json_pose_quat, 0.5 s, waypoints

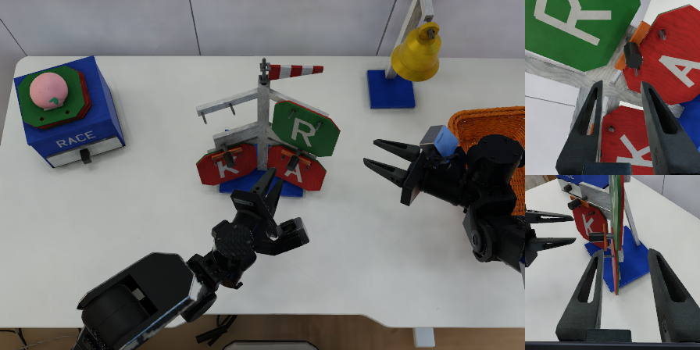R 382 -164 246, 50 84 -22, 84 -53 -10, 37. L 368 0 170, 88 -45 -14, -32 -34 -88, 32. Camera 39 25 1035, 36 0 -93, -1 -100 0
{"right": {"position": [0.382, -0.164, 0.246], "rotation": [0.336, -0.699, -0.349, -0.526], "gripper": 0.037}, "left": {"position": [0.368, 0.000, 0.170], "rotation": [0.202, -0.533, 0.536, -0.622], "gripper": 0.032}}

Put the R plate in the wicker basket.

{"right": {"position": [0.418, -0.101, 0.221], "rotation": [0.372, -0.681, -0.377, -0.506], "gripper": 0.036}, "left": {"position": [0.374, 0.120, 0.243], "rotation": [0.090, -0.648, 0.417, -0.631], "gripper": 0.034}}
